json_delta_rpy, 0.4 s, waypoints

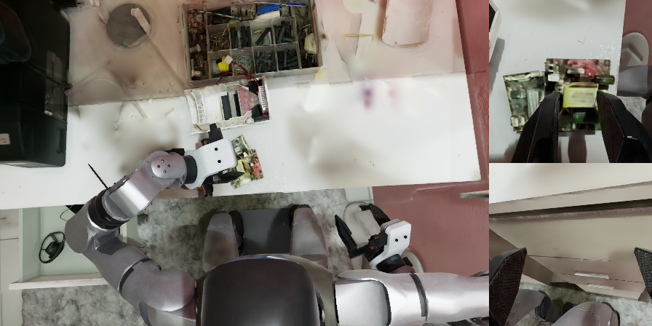R 109 -195 -12, 82 34 -46, 19 -92 -33, 81. L 217 35 65, 8 -70 -71, -98 -20 9, 26. Camera 151 -6 703, 11 5 -99, -6 -100 -5

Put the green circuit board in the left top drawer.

{"right": {"position": {"x": 0.0, "y": -0.2, "z": 0.1}, "rotation": {"roll": -0.1, "pitch": 0.0, "yaw": 0.0}, "grip": 1.00}, "left": {"position": {"x": -35.8, "y": 122.4, "z": 8.4}, "rotation": {"roll": -1.0, "pitch": 3.6, "yaw": 27.3}, "grip": 0.00}}
